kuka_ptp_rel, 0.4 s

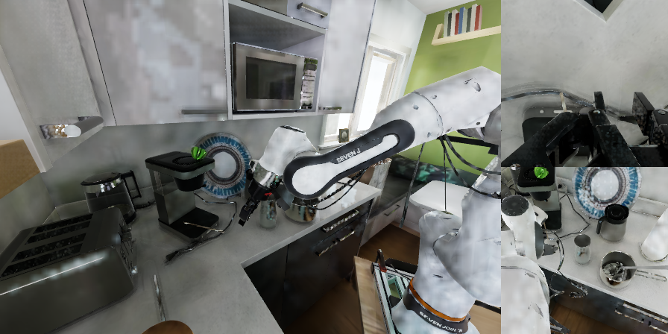R joints 3 -10 6 -132 7 147 2, 576 100 185, 39 11 -92, -5 99 10, 31. Camera 344 536 564, 40 -84 -35, -90 -43 0

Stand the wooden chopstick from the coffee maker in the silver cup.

PTP_REL {A1 -0.31, A2 3.14, A3 -2.42, A4 2.88, A5 3.12, A6 4.41, A7 -8.32}
GRIP(31.7)
